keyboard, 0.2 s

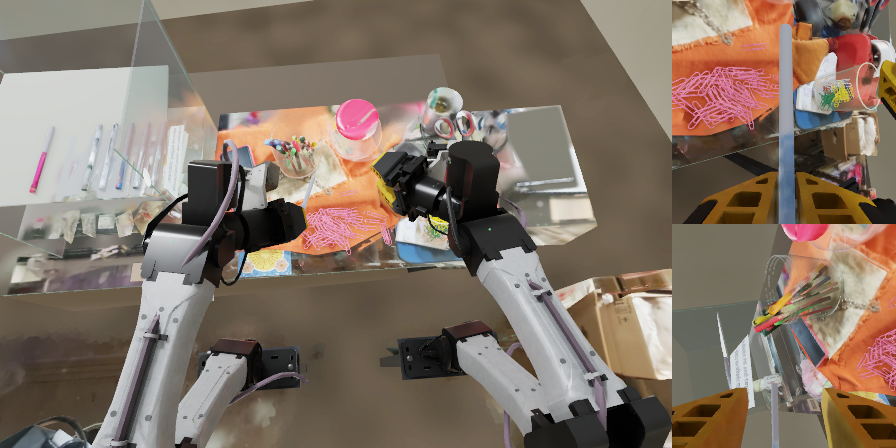R 74 553 322, -68 43 60, 32 90 -28, 40. L -73 562 239, 57 70 43, 79 -61 -5, 8. Camera 798, -1 93 38, 100 1 0

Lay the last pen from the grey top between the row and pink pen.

R> d25 f1 w9 k4 e4 l4 z30 L> a23 f1 s17 k1 q2 j4 x8
